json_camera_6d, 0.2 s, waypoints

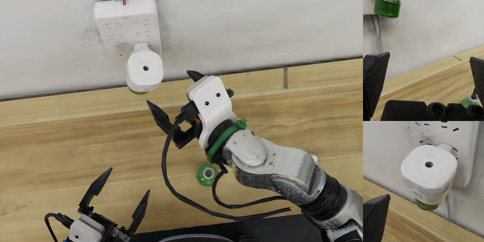R -14 -44 806, -64 -59 49, 76 -58 29, 74. L -87 105 858, 50 -84 19, 86 49 -11, 65. Camera 1043, 0 -23 -97
{"right": {"position": [-0.014, -0.044, 0.806], "rotation": [-0.111, -0.562, -0.819, 0.760, -0.579, 0.295], "gripper": 0.074}, "left": {"position": [-0.087, 0.105, 0.858], "rotation": [0.005, -0.221, -0.975, 0.864, 0.491, -0.107], "gripper": 0.065}}

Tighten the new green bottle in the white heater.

{"done": true}
